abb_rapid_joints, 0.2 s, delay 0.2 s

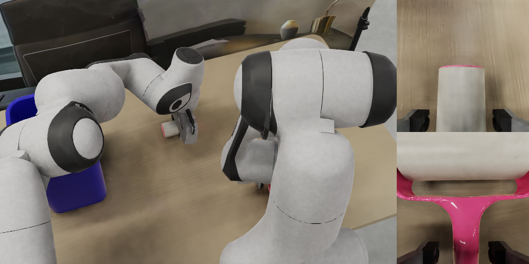R joints -10 12 -11 -165 7 172 27, 293 -354 33, -8 1 -100, -16 -99 0, 48. L joints -8 58 -36 -86 46 123 -107, 555 -170 27, 0 14 -99, 100 1 0, 60. Camera -190 12 1098, 54 -18 -82, -31 -95 0
T_ROB_R: MoveAbsJ [-10.0,11.9,-10.9,-164.9,6.6,171.9,26.8], vmax, fine, tool0;
T_ROB_R: g_MoveTo 48.2;
T_ROB_L: MoveAbsJ [-7.9,57.7,-35.9,-86.3,45.5,123.3,-106.7], vmax, fine, tool0;
T_ROB_L: g_MoveTo 60.5;

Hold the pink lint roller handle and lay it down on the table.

T_ROB_R: MoveAbsJ [-11.9,14.3,-8.8,-163.0,7.8,171.7,24.8], vmax, fine, tool0;
T_ROB_R: g_MoveTo 0.0;
T_ROB_L: g_MoveTo 61.3;
